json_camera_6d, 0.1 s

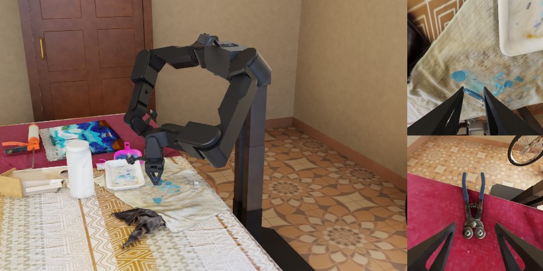R -244 14 2191, 55 52 65, 62 27 -74, 74. L -180 169 1670, 2 93 36, -1 -36 93, 36. Base. Camera 805, 0 -94 -34
{"right": {"position": [-0.244, 0.014, 2.191], "rotation": [0.558, -0.812, 0.172, 0.619, 0.269, -0.738], "gripper": 0.074}, "left": {"position": [-0.180, 0.169, 1.670], "rotation": [-1.000, 0.023, -0.007, -0.015, -0.363, 0.932], "gripper": 0.036}, "base": [0.000, 0.000, 0.000]}

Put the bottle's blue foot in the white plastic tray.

{"right": {"position": [-0.244, 0.014, 2.191], "rotation": [0.559, -0.812, 0.172, 0.618, 0.270, -0.738], "gripper": 0.075}, "left": {"position": [-0.191, 0.165, 1.678], "rotation": [-0.999, 0.031, -0.011, -0.021, -0.359, 0.933], "gripper": 0.032}, "base": [0.000, 0.000, 0.000]}
